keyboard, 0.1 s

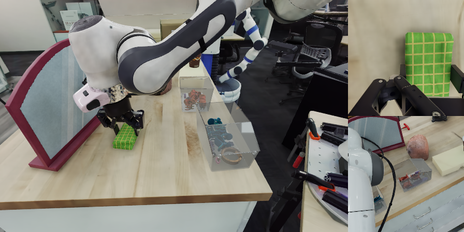R -161 370 449, 3 98 21, 100 -1 -10, 64. Camera 393, -1 56 83, 100 1 0

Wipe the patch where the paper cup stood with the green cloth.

> a1 f1 s9 x40
